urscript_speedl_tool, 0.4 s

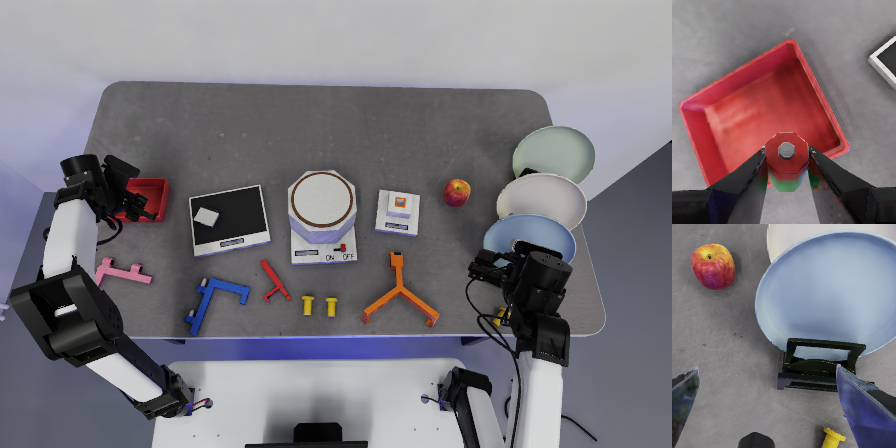R 369 732 250, 24 70 67, 94 0 -34, 83. L -451 838 430, -4 88 48, 89 25 -38, 24. Camera 942, 3 91 41, 100 -3 0

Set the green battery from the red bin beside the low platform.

speedl(in_tool([0.000, 0.000, 0.000, 0.00, 0.00, 0.00]), a=5) # right
rq_move(4) # right
speedl(in_tool([-0.043, 0.108, -0.030, -0.07, -0.94, 1.01]), a=5) # left
rq_move(255) # left
